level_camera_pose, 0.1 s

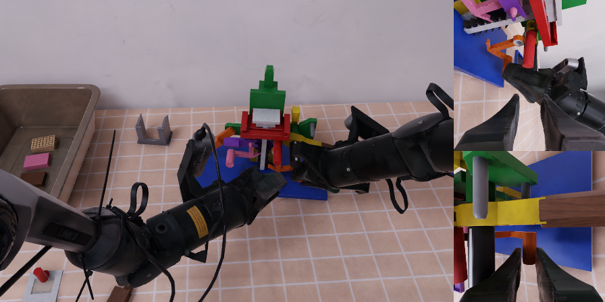R 114 491 400, -51 75 42, 81 58 -7, 13. L 56 443 344, 78 21 59, 30 -95 -5, 22. Camera 543, -2 73 68, 100 3 0
R529623350449575542581558493013 L514611336578521559530405495022

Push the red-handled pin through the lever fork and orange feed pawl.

R529623351449576541581558493000 L514611336578521559530405495023
